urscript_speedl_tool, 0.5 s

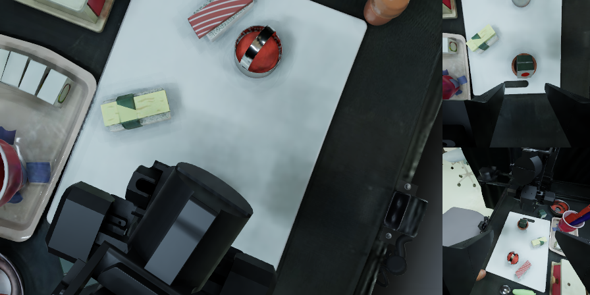R 12 372 147, -6 64 -77, -100 1 8, 86. L -46 563 -61, 8 98 20, 92 1 -40, 56. Camera 710, 0 100 4, 100 0 0

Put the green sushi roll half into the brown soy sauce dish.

halt
